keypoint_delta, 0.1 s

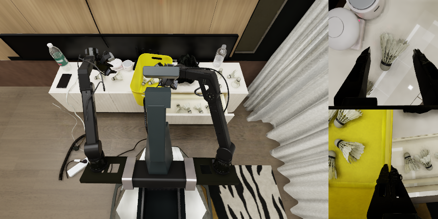R 24 767 597, 4 82 57, 99 6 -16, 3. L -356 828 774, 45 75 48, 56 18 -81, 54. Camera 950, 0 88 48, 100 0 0

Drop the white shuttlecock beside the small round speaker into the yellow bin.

R500500500504500499496500501 L491511503496500504502499497
